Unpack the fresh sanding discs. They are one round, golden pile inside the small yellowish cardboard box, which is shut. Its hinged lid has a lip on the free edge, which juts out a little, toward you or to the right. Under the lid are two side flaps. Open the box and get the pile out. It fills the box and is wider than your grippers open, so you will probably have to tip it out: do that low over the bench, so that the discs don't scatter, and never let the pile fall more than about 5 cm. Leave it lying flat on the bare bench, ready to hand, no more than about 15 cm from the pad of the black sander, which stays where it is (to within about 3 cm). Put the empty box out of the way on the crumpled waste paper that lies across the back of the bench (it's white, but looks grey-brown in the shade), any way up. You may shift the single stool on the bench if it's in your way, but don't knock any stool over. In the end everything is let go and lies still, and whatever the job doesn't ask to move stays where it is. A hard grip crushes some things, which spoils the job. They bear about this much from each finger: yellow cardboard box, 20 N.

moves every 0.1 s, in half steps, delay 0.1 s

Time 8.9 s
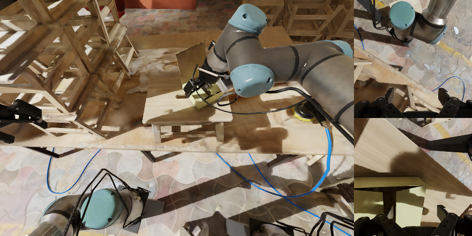C557 R505615352463591517419477446087 L382586297498600504411500454087

R480518490
R482500491
R483484493
R484466491
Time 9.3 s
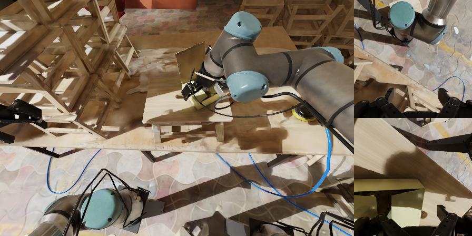C557 R503617351463591517419477446087 L382586297498600504411500454087

R482448491
R469436486
R457428478
R434442465
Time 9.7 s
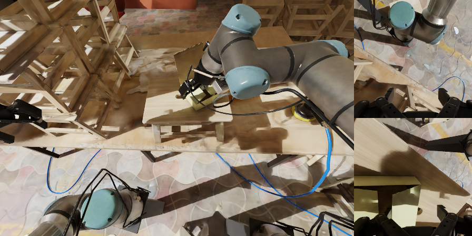C557 R502613349463591517419477446087 L382586297498600504411500454087

R415456453
R407462448
R403462446503500497500
R427442462506502491500
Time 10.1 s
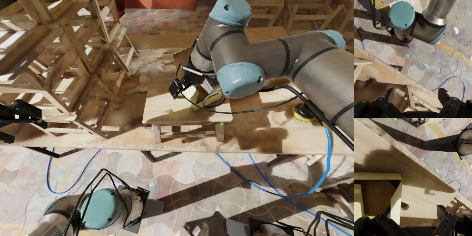C557 R492607344463591516419477446087 L382586297498600504411500454087

R453422477509504488500
R520432514513508477500
R580448547518512471500
R629466575521516463500
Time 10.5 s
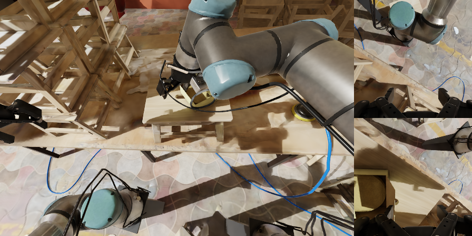C557 R486600341466592519418481446087 L382586297498600504411500454087

R663480593523518460500
R670498598525518458500
R667512595525518458500
R636538576522516461500
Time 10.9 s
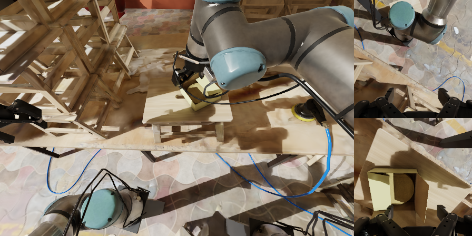C557 R504597351484594530413501452087 L382586297498600504411500454087

R604562557519514464500
R569564536515512474500
R544560524511508478500
R525542512507506488500
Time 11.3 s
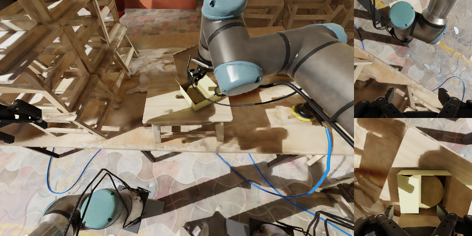C557 R518602359500592539411518458087 L382586297498600504411500454087

R512526507505504493500
R505516504
R501508503
R499504502
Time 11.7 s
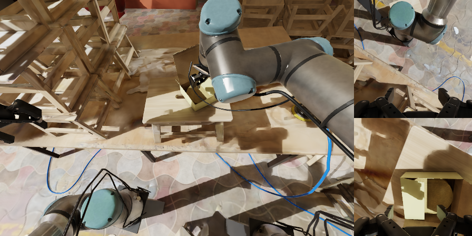C557 R520606360504591541411522460087 L382586297498600504411500454087

hold
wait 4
R502510501
R504518501
R507544505
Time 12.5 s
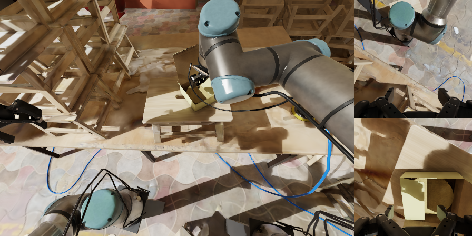C557 R520607360505591541411523460087 L382586297498600504411500454087

R509566506
R521568513
R529564518
R540546523
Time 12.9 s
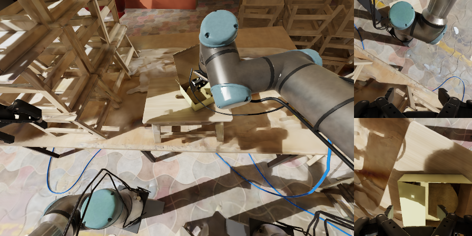C557 R521613361505591541411523460087 L382586297498600504411500454087

R548530526
R546516525
R542508523
R532500517
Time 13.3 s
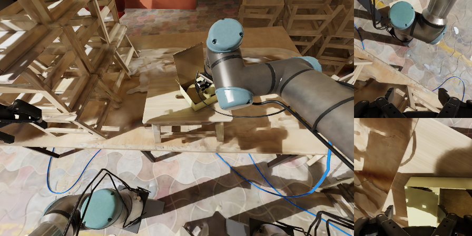C557 R526617364505591541411523460087 L382586297498600504411500454087

R523492512
R518476509
R516460509
R523444513
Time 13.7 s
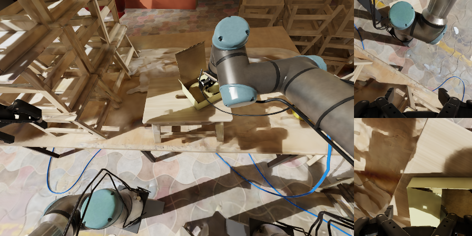C557 R529617365505591541411523460087 L382586297498600504411500454087

R528430516
R550432526
R568438536
R578456542
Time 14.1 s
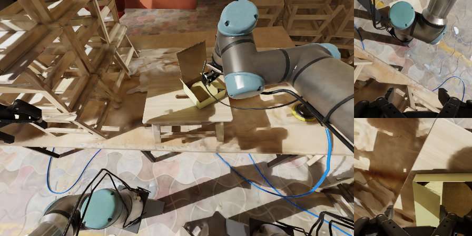C557 R533610368505591541411523460087 L382586297498600504411500454087

R583472546
R571486539
R558494532
R539496520
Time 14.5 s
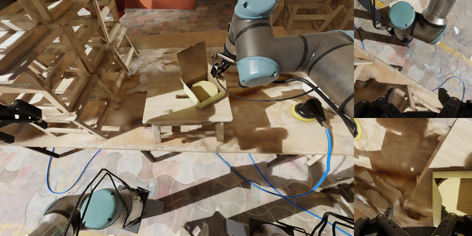C557 R542606373505591541411523460087 L382586297498600504411500454087

R523498512
R512498507
R507498503
R504498501
